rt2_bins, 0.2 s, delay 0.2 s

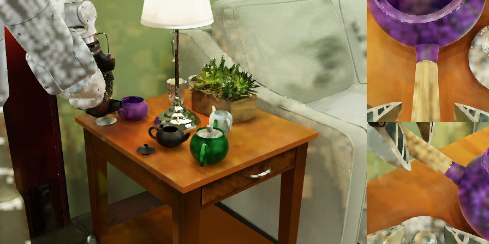R 413 306 32, 48 66 -57, 81 -58 1, 37. L 455 388 60, 21 -14 -97, -85 -51 -11, 42. Camera -155 -985 576, 52 76 -38, 83 -56 0

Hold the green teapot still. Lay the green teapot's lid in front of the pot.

0 122 102 142 133 124 127 167 126 110 145 121 124 130 154
